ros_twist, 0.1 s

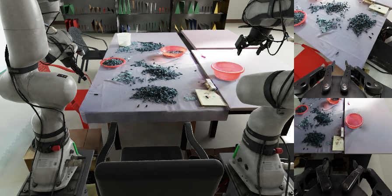R 346 -439 369, 43 3 -90, 5 -100 -1, 89. L 535 430 161, 28 -38 -88, -80 -60 1, 41. Camera -621 18 680, 87 2 -50, 2 -100 0

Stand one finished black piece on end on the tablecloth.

right_twist: {linear: {x: 0.000, y: 0.000, z: 0.000}, angular: {x: 0.00, y: 0.00, z: 0.00}}
right_gripper: {position: 0.089}
left_twist: {linear: {x: 0.073, y: -0.012, z: -0.089}, angular: {x: -0.47, y: -0.16, z: -0.91}}
left_gripper: {position: 0.041}
